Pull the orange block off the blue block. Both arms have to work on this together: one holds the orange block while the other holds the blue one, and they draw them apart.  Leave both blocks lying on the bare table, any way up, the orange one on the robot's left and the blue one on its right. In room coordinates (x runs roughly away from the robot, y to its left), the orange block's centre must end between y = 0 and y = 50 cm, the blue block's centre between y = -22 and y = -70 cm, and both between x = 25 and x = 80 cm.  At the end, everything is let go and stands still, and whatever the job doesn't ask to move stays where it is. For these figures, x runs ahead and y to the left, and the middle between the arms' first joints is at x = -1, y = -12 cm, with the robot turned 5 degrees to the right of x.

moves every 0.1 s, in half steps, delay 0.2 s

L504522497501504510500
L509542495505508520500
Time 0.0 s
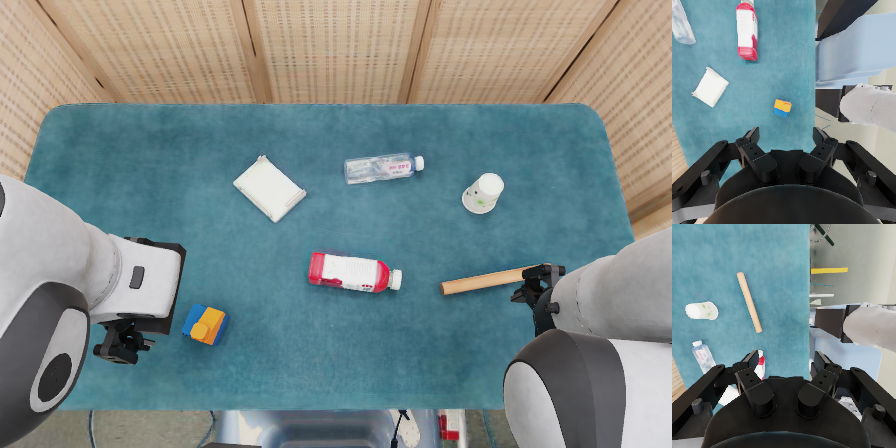C569 R566642266498600498493498400085e560556149 L442643274499600499494499400085e435556157

L513572490506510527500
L516596486507510533500
L512590484504508528500
L512594484504508528500
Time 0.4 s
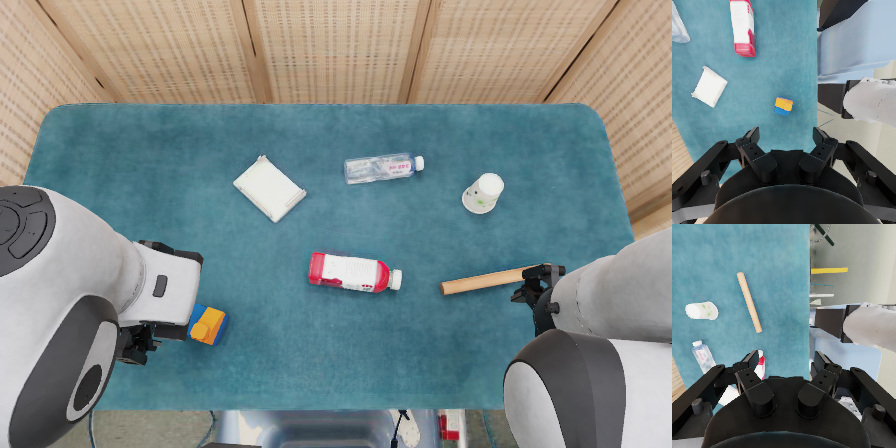C569 R566642266498600498493498400085e560556149 L443645274493600501490500400085e436556157

L510596486506508529500
L509584491506508525500
L510592488504508528500
L509596491504510528500
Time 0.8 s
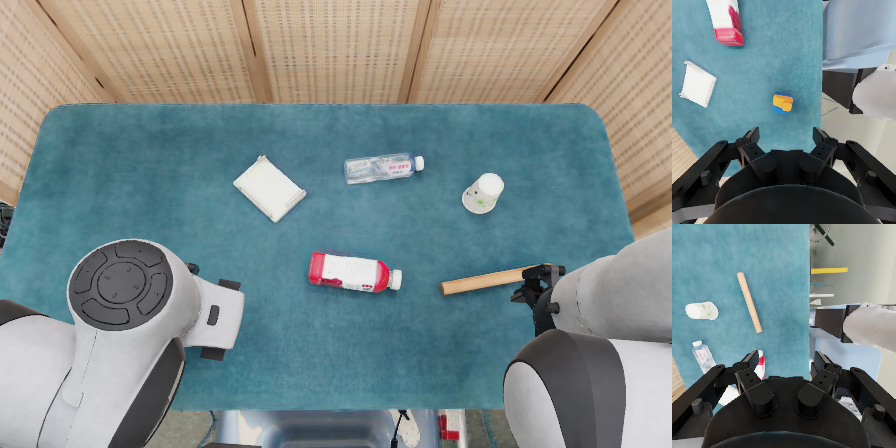C569 R566642266498600498493498400085e560556149 L446658272477597505485502401085e439555158

L505586493503508524500
L497594494504508526500
L488596498504508526500
L486588500503506524500
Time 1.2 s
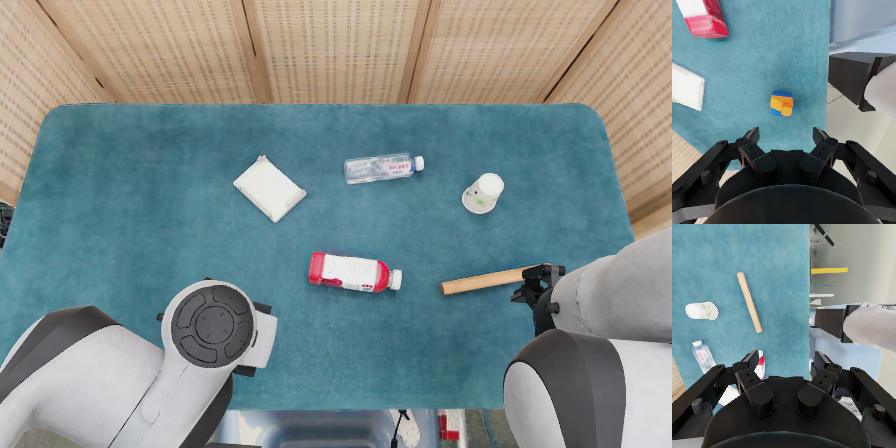C569 R566642266498600498493498400085e560556149 L448669270464593510479503402085e443553164

L484584498501506522500
L484574500501506520500
L484564502501506518500
L490548501500504512500
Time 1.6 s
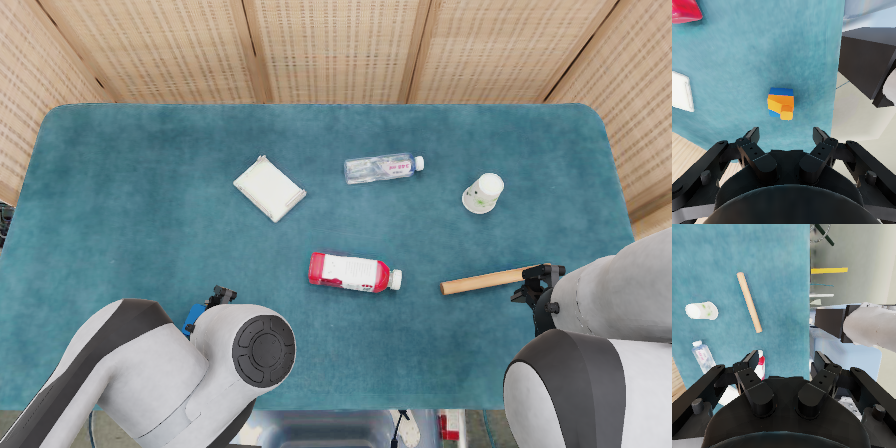C569 R566642266498600498493498400085e560556149 L446680271452586515474502403085e448551174

L492540503500504512500
L493532507502504512500
L493530509502504512500
L495528507501502510500
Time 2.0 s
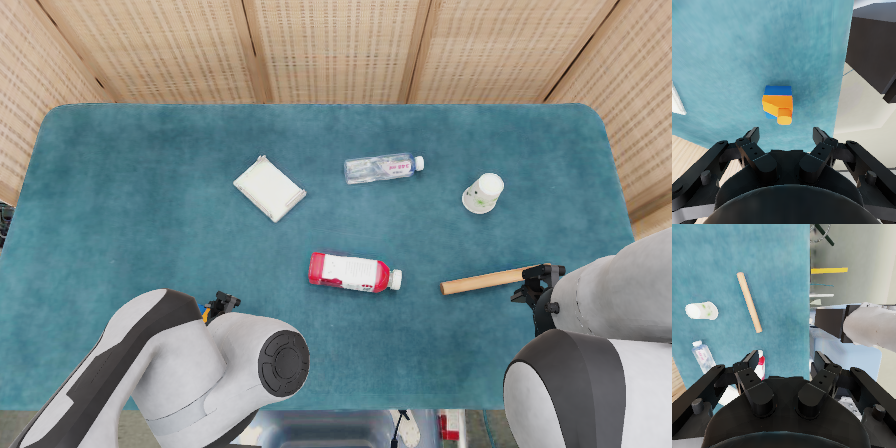C569 R566642266498600498493498400085e560556149 L444686270446582517471501404085e451550182

L495528505499500508500
L493528505499500508500e482496571
L492524503499500506500e481496563
L494522503
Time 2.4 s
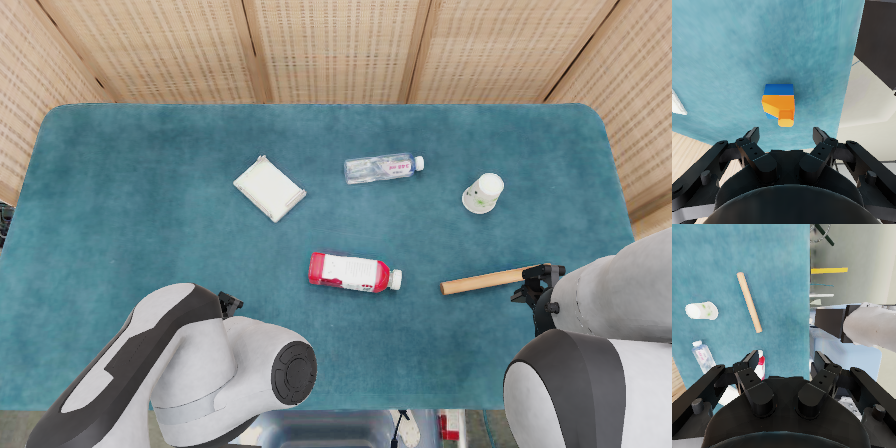C569 R566642266498600498493498400085e560556149 L442688272441578521468502405085e452550188

L498518500
L498512500
L500508500
L498506500
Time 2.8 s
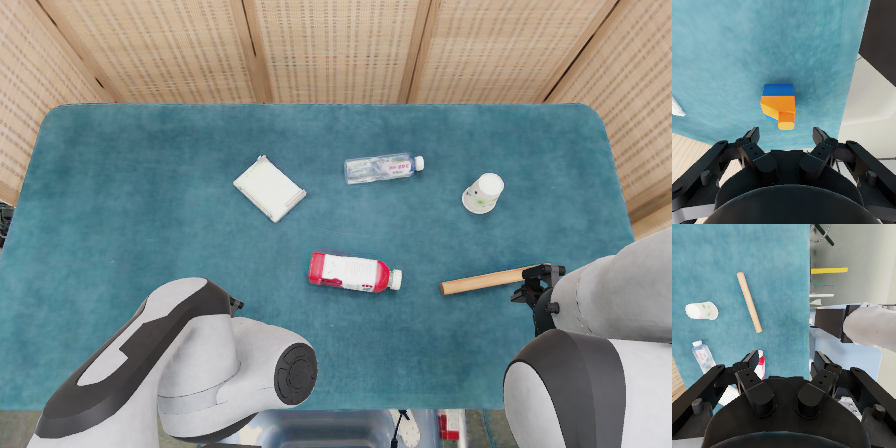C569 R566642266498600498493498400085e560556149 L442690272440577522467501406085e451549192

L498506500
L498506500
L498506500
L498508500
L500508500
L504508497
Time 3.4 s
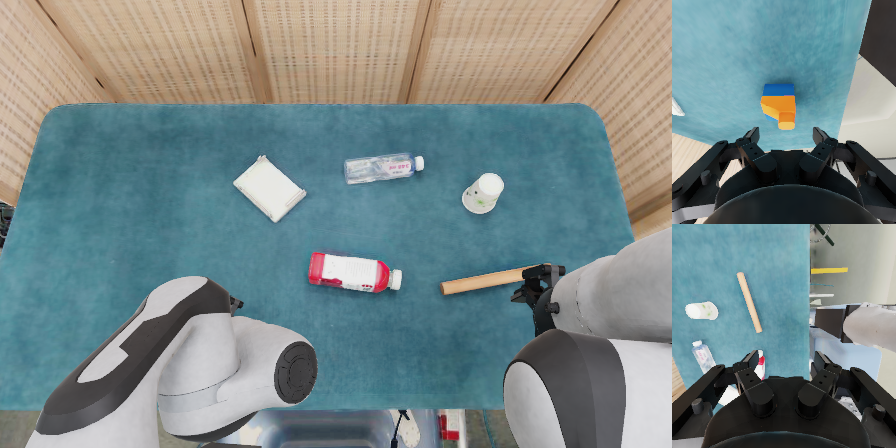C569 R566642266498600498493498400085e560556149 L441690272440577522467501406085e451549193

L504506497
L504504497
hold
hold
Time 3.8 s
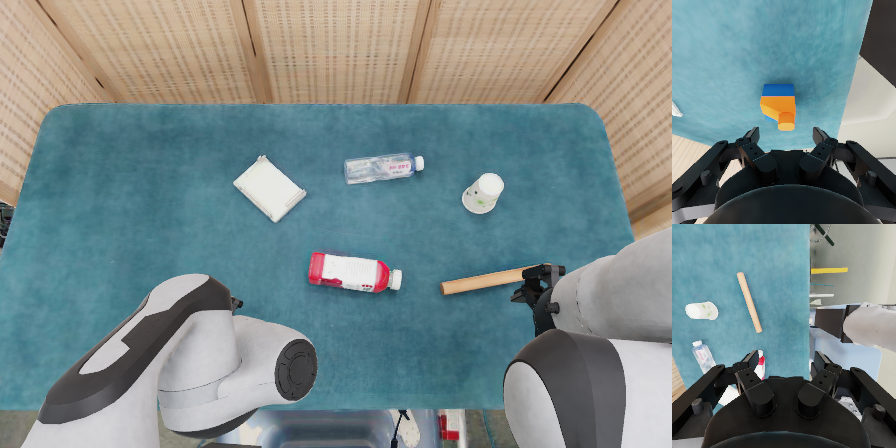C569 R566642266498600498493498400085e560556149 L441691272440577521468500405085e450549194

hold
hold
hold
hold
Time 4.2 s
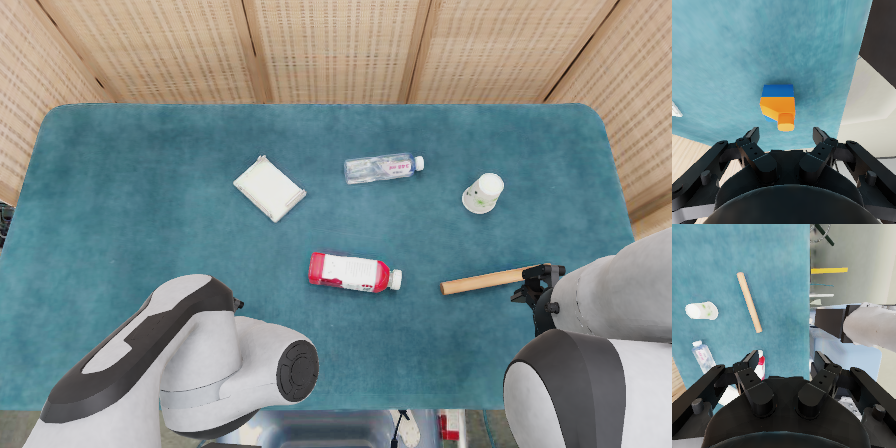C569 R566642266498600498493498400085e560556149 L441691272439577521468500405085e450549195

hold
hold
hold
hold
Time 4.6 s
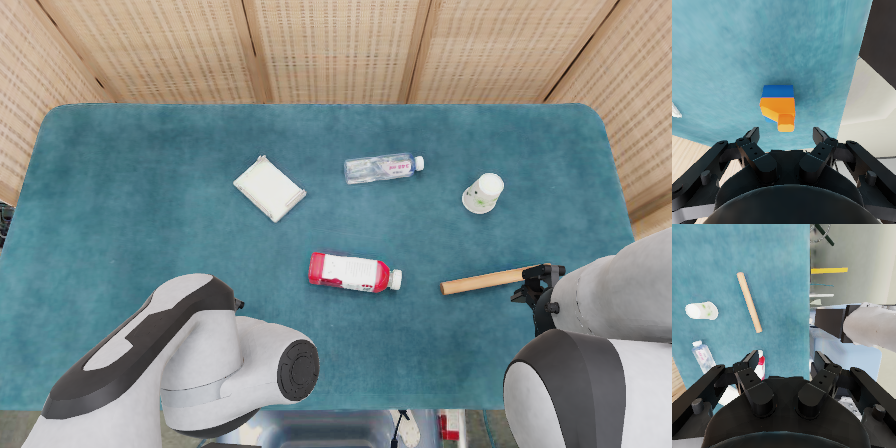C569 R566642266498600498493498400085e560556149 L442692272439577521468500405085e450549196

L496508501
L494516501500498502500
L496516501498498500460
L498514498498496498460
L498510500498498498460
L496504503498498498460
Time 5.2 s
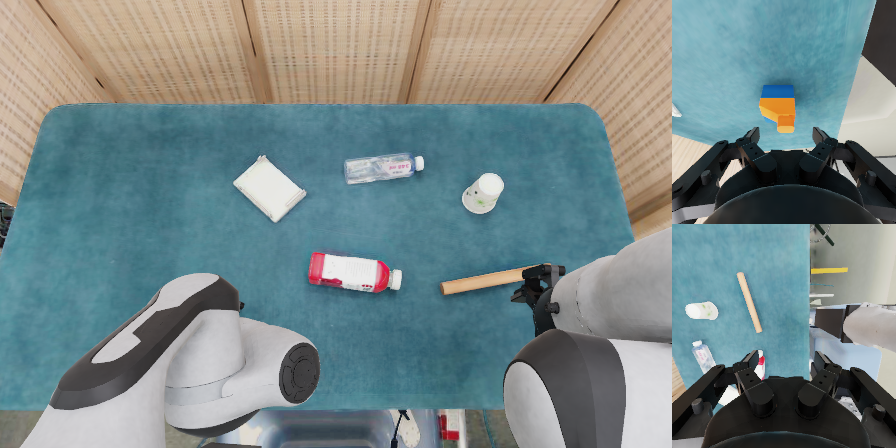C569 R566642266498600498493498400085e560556149 L441693272439576521468501405077e449549197

L494502503500498500460
L494502503500498500460
L494502503500498500464
L494502501498500498478
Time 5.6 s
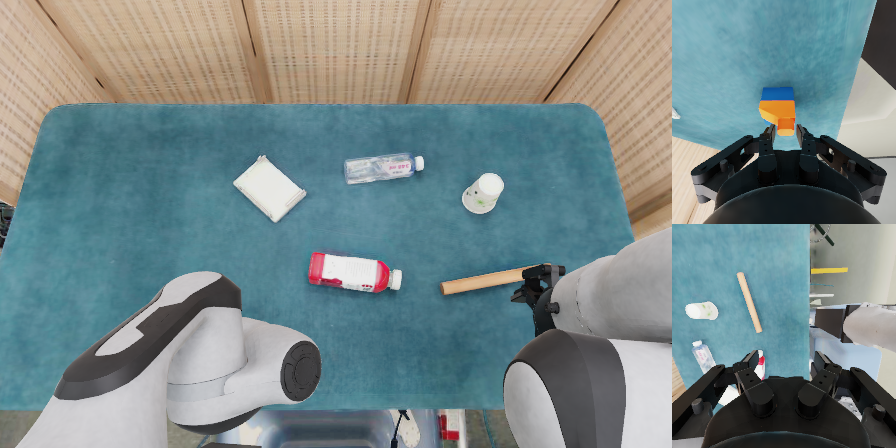C569 R566642266498600498493498400085e560556149 L442693272439576521468500405028e449549199

L494502501498500498480
L494502501498500498480
L494502501498500498480
L494502501
L494502501
L494502501
L498502500
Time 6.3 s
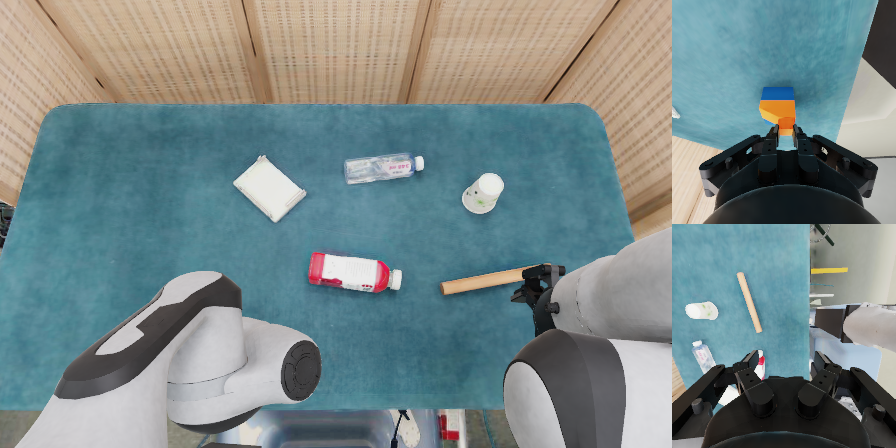C569 R566642266498600498493498400085e560556149 L441693272438576521469501405020e449549199

R479504507501500506500 L503486506497502496490
R457510512501500510500 L507468509497502494490
R430516520502500514500 L512456512498500488490
R409524525500500516500 L512444514499498482490
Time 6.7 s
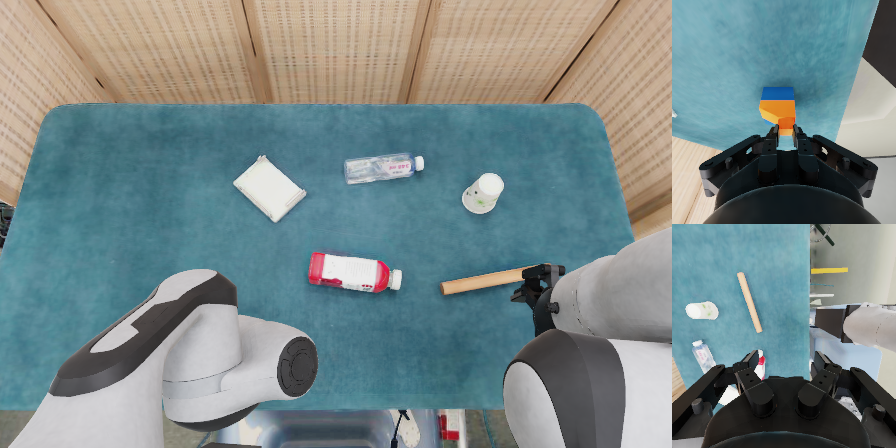C569 R566642266497600498493498400085e560556150 L441693272438576519470500405020e449549199

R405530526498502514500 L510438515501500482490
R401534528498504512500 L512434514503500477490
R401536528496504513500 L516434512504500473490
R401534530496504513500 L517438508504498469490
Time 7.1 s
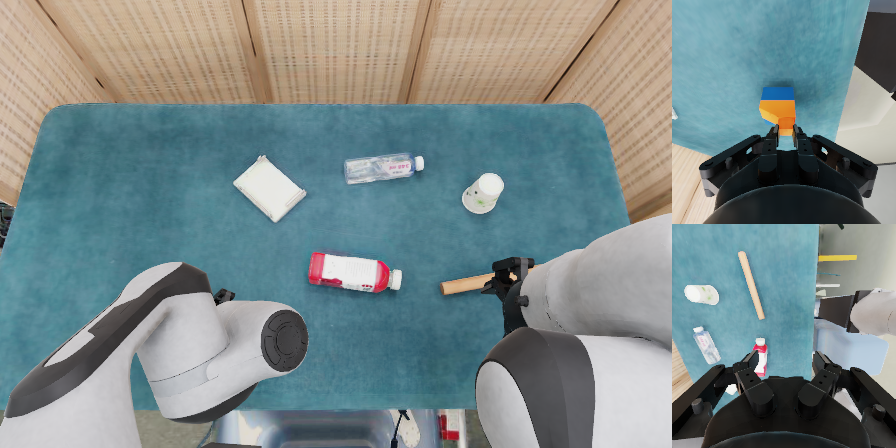C569 R555643269491600501495500400085e562555151 L442689275445582514472497404020e449549194

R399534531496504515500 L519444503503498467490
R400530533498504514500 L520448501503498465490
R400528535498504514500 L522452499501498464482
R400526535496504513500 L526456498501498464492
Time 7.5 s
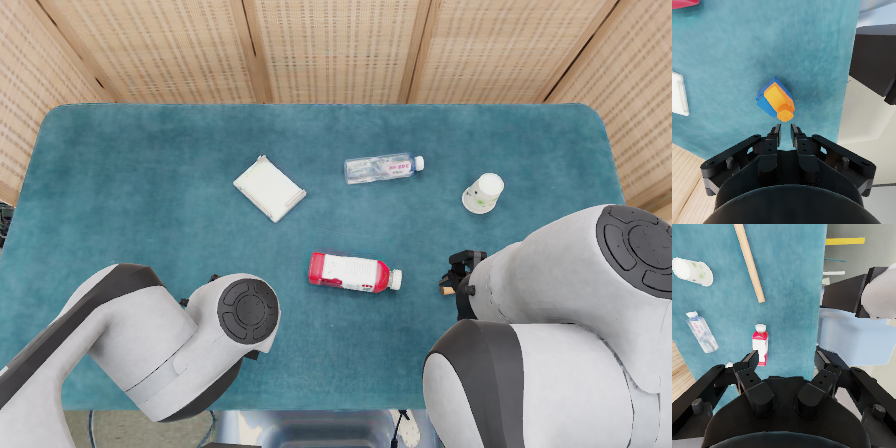C569 R541648273486599501495500400085e563553157 L443683278457590510475499403013e447549187

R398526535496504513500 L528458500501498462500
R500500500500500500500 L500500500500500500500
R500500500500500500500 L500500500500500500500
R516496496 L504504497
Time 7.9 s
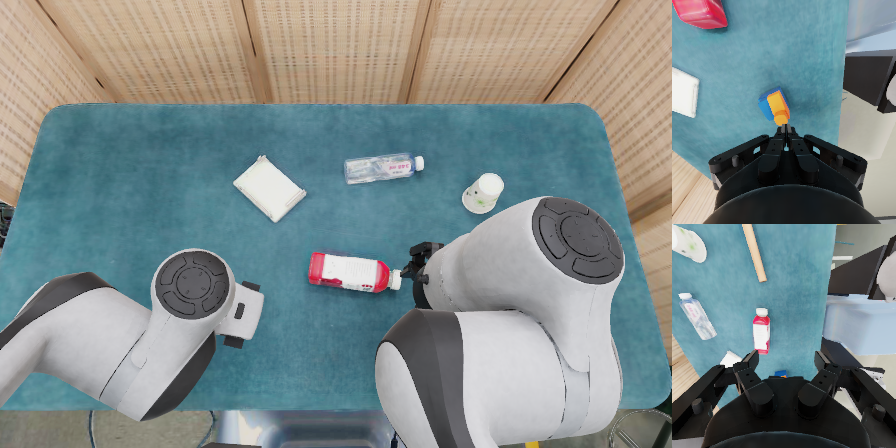C569 R529650276481598501496501400085e563551163 L443679279472596506478500402001e443549183

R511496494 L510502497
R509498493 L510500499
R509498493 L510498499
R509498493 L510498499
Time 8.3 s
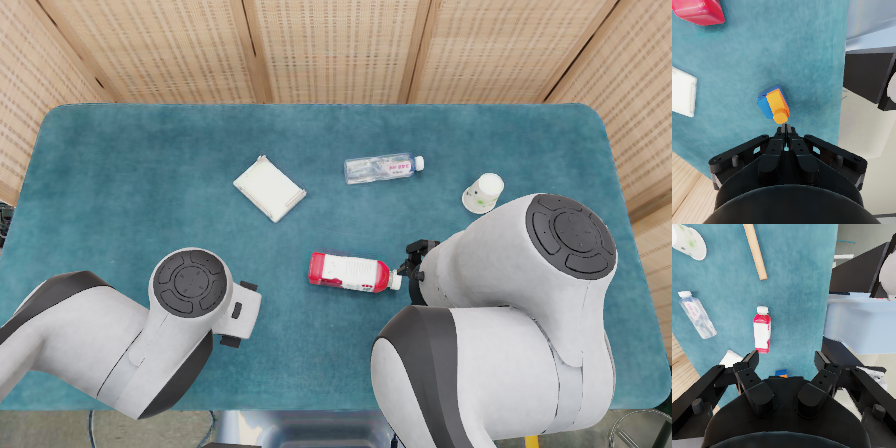C569 R528650277480598502495501400085e562550165 L442680279470595506477499403001e443549183

R509498493 L512506502501488508540
R509498493 L515514506503478518540
R509498493 L518530512502472526540
R509500493 L523544519500468530540
R509502493 L522554523498466529540
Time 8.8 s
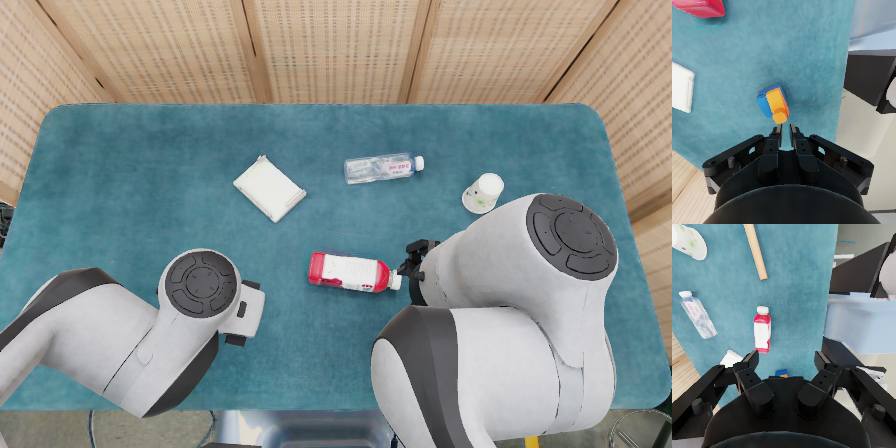C569 R528650277480598502495501400085e562550164 L443680279466594506483500401019e444549186

R507502493 L520562525498464529540
R505504495 L511562523498466527536
R505504495 L507558519497468525524
R505504495 L504548516499474520511
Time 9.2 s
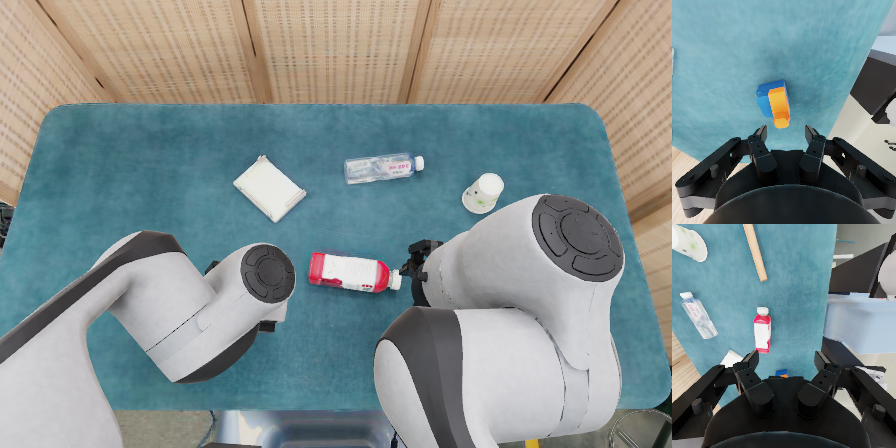C569 R529650277480598502495501400085e562551164 L444686280452588501497499400061e446549199

R505504495 L500536512500478516500
R505504495 L499526508502484514500
R505504495 L497516505502486514500
R503504495 L495510505502488514500
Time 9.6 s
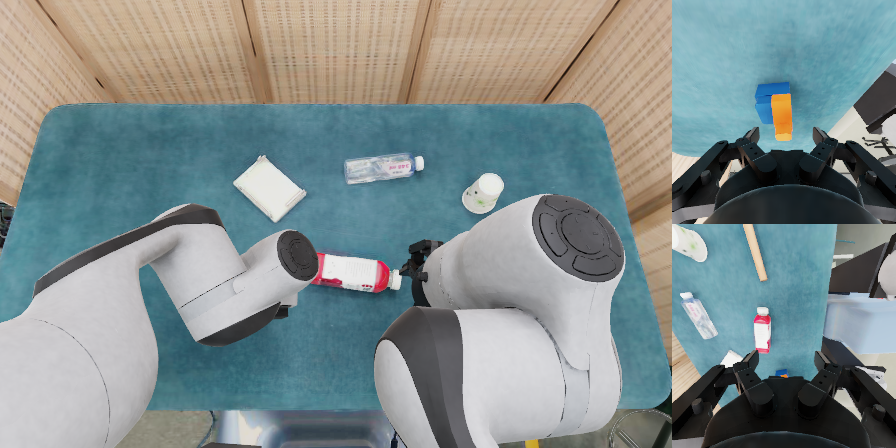C569 R529650277480598502495501400085e562551164 L443695282443582491513498401085e443553218

R504504497 L495508505504490512500
L497510505503492510500
L498508502503496508500
L498506502503498506500
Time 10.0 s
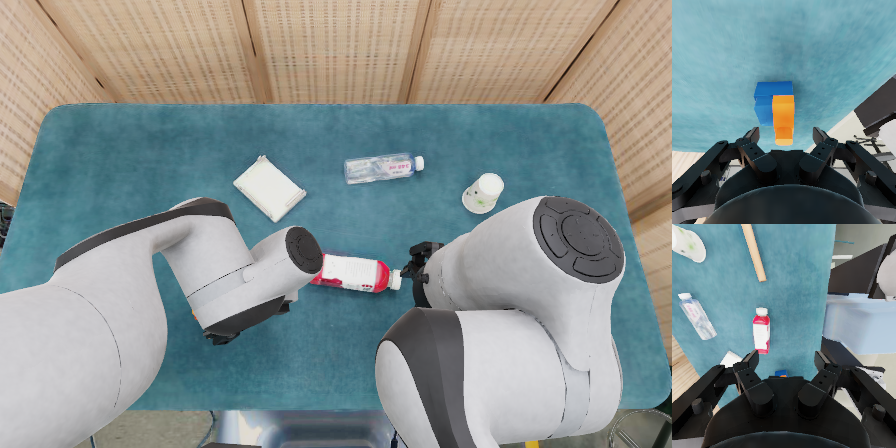C569 R529650276480598502495501400085e562551163 L442697282440579488518499402085e442555224

hold
L501498504
L503494506
L503494506
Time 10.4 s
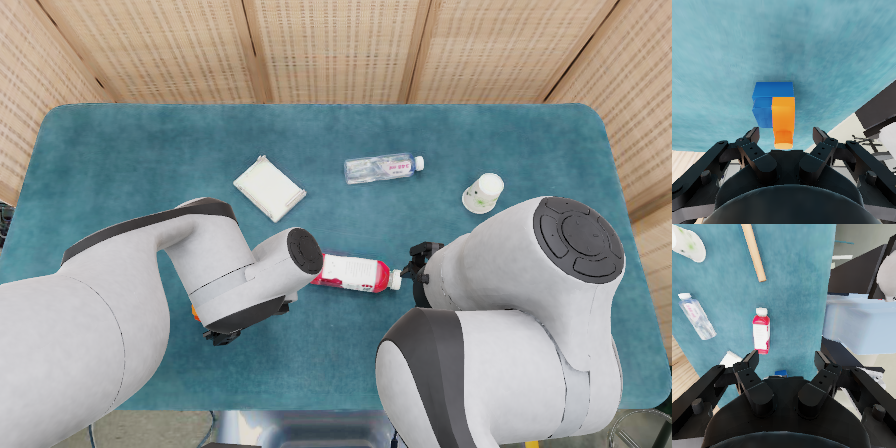C569 R530650276480598501495501400085e562551163 L441699281439578487520499402085e441556226

L505494503
L504496501
L504496501
L504496501
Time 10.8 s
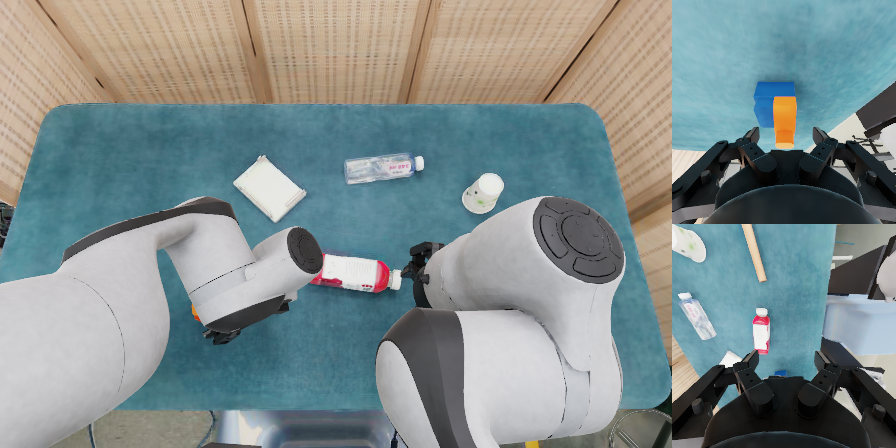C569 R530650276481598501496501400085e562551163 L441699282438578487520500402085e441556227

L504496501
L504496501
L504496501
L504498501
L504498499
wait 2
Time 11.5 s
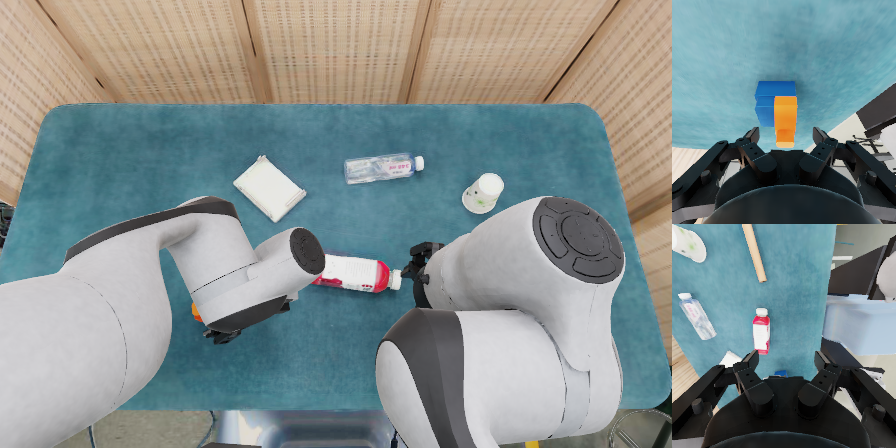C569 R530650276481598501496501400085e562551163 L441698282438577488520501402085e442556227

hold
hold
L500500500500500500460
L500500500500500500460
L500500500500500500460
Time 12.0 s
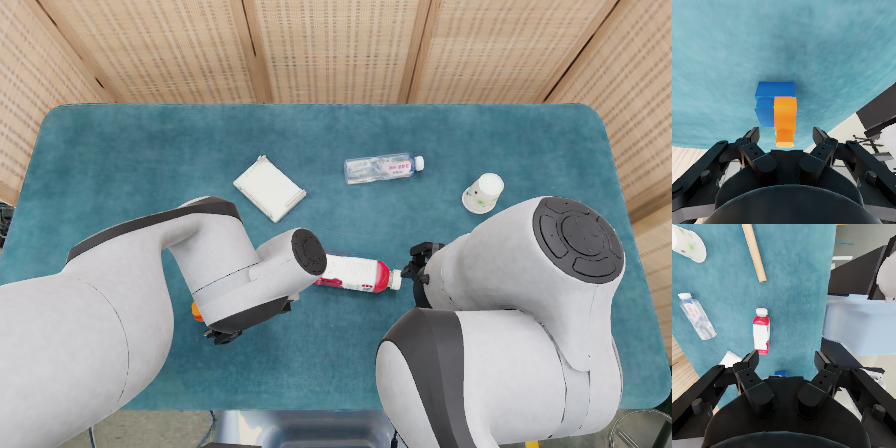C569 R530650276481598501496501400085e562551163 L441698282437577488520501402084e442556227

L500500500500500500460
L500500500500500500460
L500500500500500500460
L500500500500500500469
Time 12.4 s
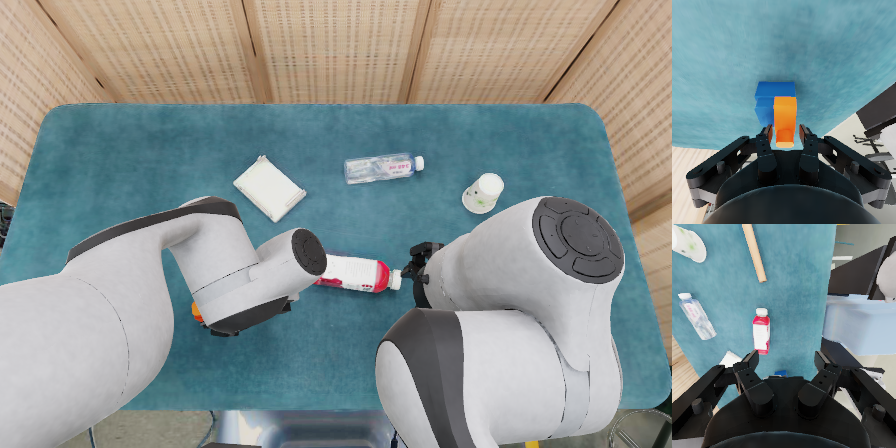C569 R530650276481598502496501400085e562551163 L441698282437577488520501402037e442556227

L500500498500500500471
L500500500500500500472
L500500500500500500472
hold
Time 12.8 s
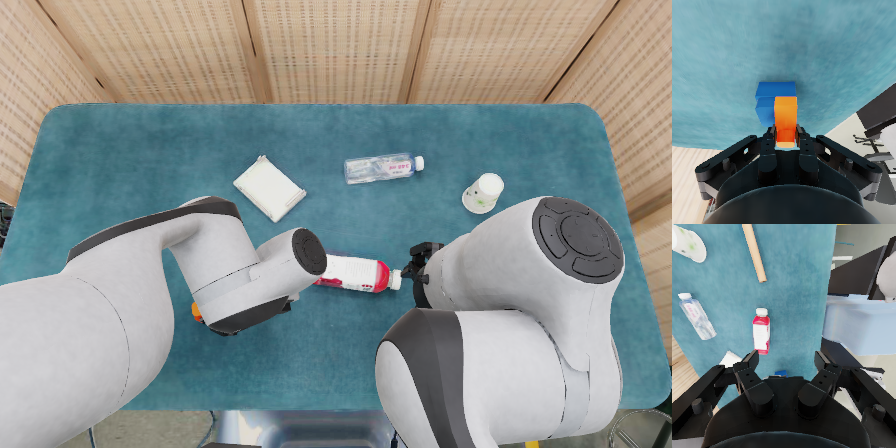C569 R530650276481598502496501400085e562551163 L441698282437577488520501402028e442556227

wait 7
R480504505501500504500 L502484500500500498490
R461510512499502506500 L506466501499500496490
R442516516499502510500 L510450503500502486490
R426522519498502512500 L514436502501504478490
R414526522494504517500 L517426504503508463490
R408530523492504517500 L514422502505510453490
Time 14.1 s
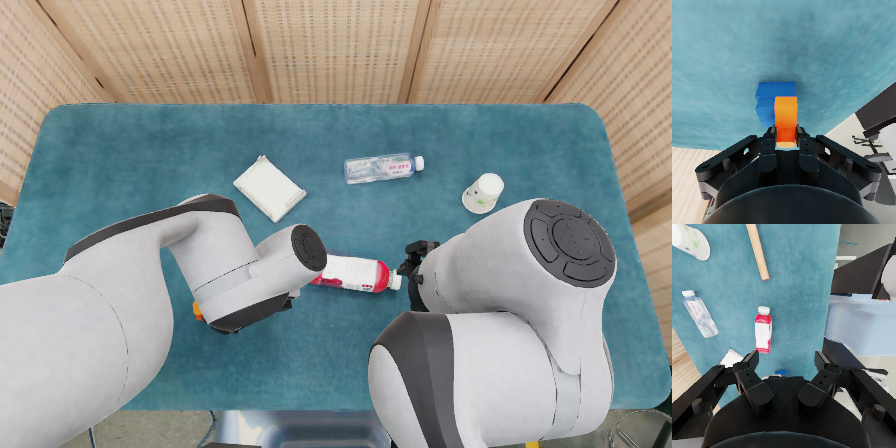C569 R528650277481598503496503400085e562551163 L442697283438578488521501402027e442556226

R407530526493506519500 L508426497509512448490
R405526530493506519500 L501432492511512448490
R404522532493506519500 L500442488511512448490
R404520532493506519500 L504450487513512448490
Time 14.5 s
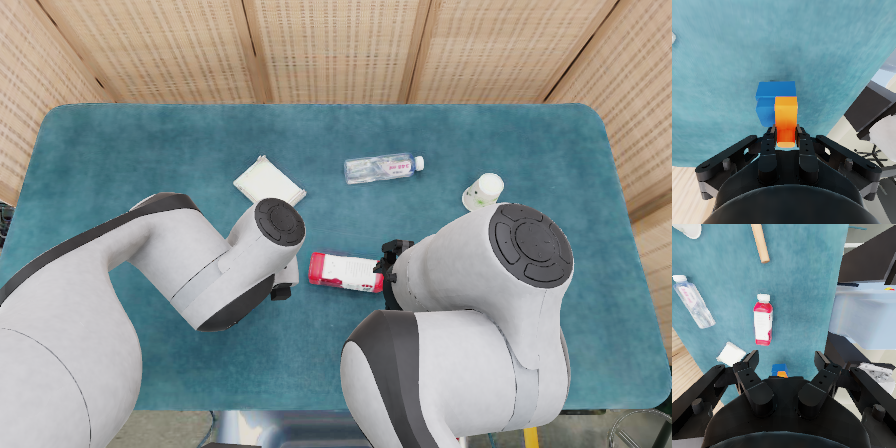C569 R519654279476597504497504400085e561549169 L448689286458590488518495402027e443551213

R404520534491506520500 L509458491512512446490
R404522534490506518500 L515462492513512448490
R404524534490506518500 L519464493513512448490
R404526532492506517500 L523468495515512447490
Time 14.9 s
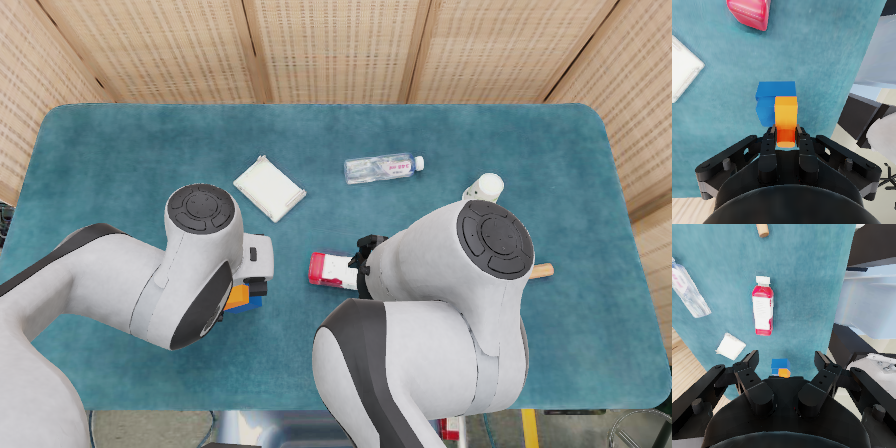C569 R509657282470595504496503400085e560549176 L451683286484598490512492401027e443549200

R404530532493506519500 L525470494515512447490
R405534530493504519500 L525472494517512447490
R413536527492504517500 L523476495515510451490
R423536525492502515500 L521478495516508455490
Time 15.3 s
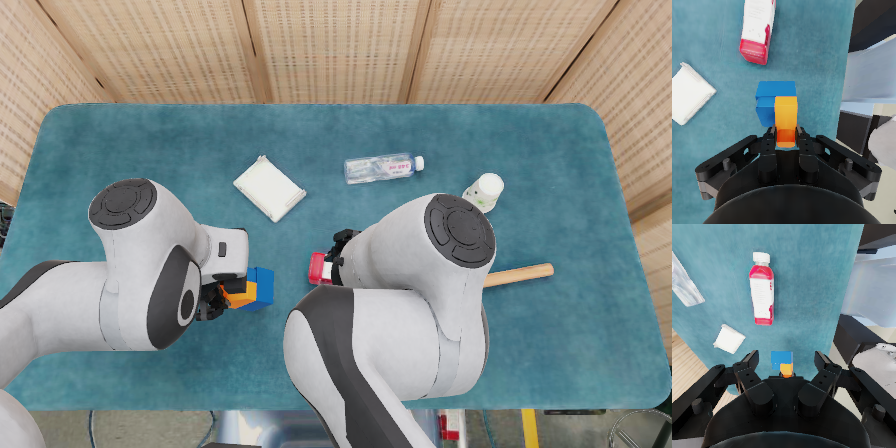C569 R499659285465594504494502400085e558548183 L455680287511599491506491401027e441548197

R431534524494502515500 L519480493513508462490
R444526520494500513500 L513482492510506474490
R452524517496500513500 L515482492510506474490
R456522514496500513500 L518484495510504472490
